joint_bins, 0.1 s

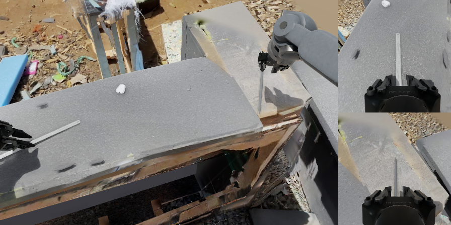R joints 44 42 -99 59 152 -39 44, 684 -540 76, 41 -24 -88, -53 -85 -1, 26. L joints -20 -59 75 -28 -50 4 76, 701 220 14, 14 -58 -80, -97 -23 0, 33. Camera 90 -4 810, 58 -20 -79, -32 -95 0

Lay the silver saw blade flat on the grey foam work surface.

128 128 128 128 128 128 128 68 123 130 128 126 128 130 131 85
